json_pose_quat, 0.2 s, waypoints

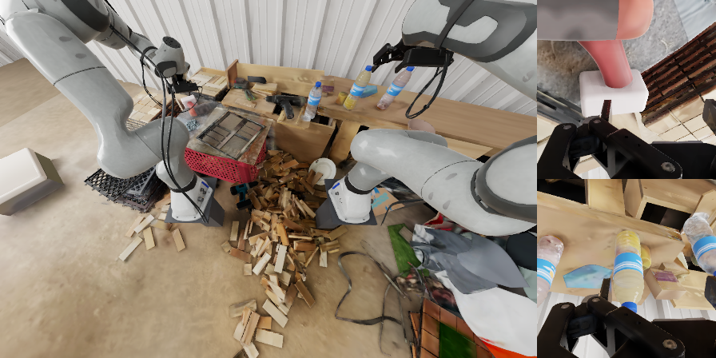R 349 -441 401, 47 1 -88, 2 100 2, 88. L 627 579 119, 24 39 -89, -57 80 19, 87. Camera -320 2 718, 49 1 -87, 1 -100 0
{"right": {"position": [0.349, -0.441, 0.401], "rotation": [0.243, 0.013, 0.970, 0.006], "gripper": 0.088}, "left": {"position": [0.627, 0.579, 0.119], "rotation": [0.176, -0.278, 0.931, 0.155], "gripper": 0.087}}

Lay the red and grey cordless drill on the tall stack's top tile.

{"right": {"rotation": [0.244, 0.013, 0.970, 0.006]}, "left": {"position": [0.623, 0.539, 0.125], "rotation": [0.198, -0.362, 0.904, 0.109]}}
